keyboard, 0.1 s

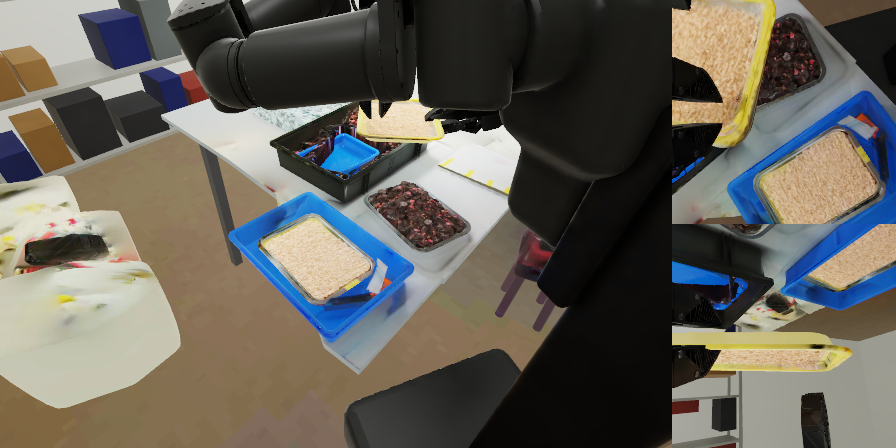R 221 405 809, -96 26 6, -26 -96 12, 16. L 81 344 727, 7 100 1, -99 7 -11, 21. Camera 657, 0 67 74, 100 0 0

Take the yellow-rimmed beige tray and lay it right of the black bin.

R> a1 f8 w26 k2 e4 x16
